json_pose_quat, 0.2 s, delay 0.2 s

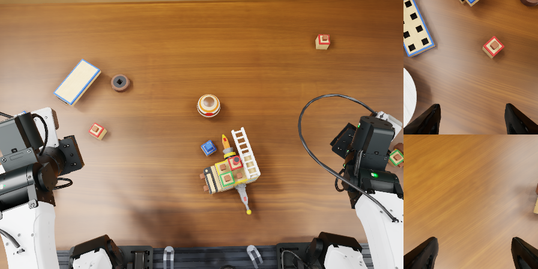R 269 -354 114, 54 -41 -73, -63 -78 -3, 62. L 231 328 193, 47 14 -87, 28 -96 0, 53. Camera 33 30 903, 31 0 -95, -2 -100 0
{"right": {"position": [0.269, -0.354, 0.114], "rotation": [0.109, 0.875, -0.317, 0.349], "gripper": 0.062}, "left": {"position": [0.231, 0.328, 0.193], "rotation": [0.037, -0.957, -0.134, -0.253], "gripper": 0.053}}

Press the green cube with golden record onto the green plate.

{"right": {"position": [0.237, -0.403, 0.092], "rotation": [0.152, 0.841, -0.384, 0.350]}, "left": {"rotation": [0.037, -0.958, -0.134, -0.253]}}
